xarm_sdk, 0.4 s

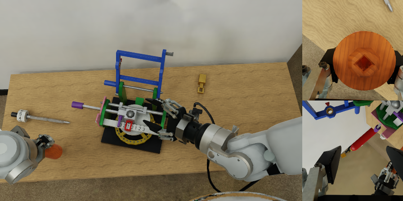R 434 37 465, 58 74 -35, -66 16 -74, 68. L 377 348 350, 30 4 -95, 64 -74 17, 48. Camera 129 45 1214, 41 -3 -91, -6 -100 0
right.set_servo_cartesian([433.8, 37.1, 464.9, -115.4, 35.4, -53.4])
right.set_gripper_position(588)
left.set_servo_cartesian([376.7, 348.1, 349.5, 169.7, -14.5, 43.5])
left.set_gripper_position(417)

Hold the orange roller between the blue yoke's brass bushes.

right.set_servo_cartesian([383.4, 44.4, 496.0, -119.1, 46.0, -48.8])
right.set_gripper_position(593)
left.set_servo_cartesian([384.9, 265.1, 395.8, 150.6, -16.9, 31.6])
left.set_gripper_position(27)
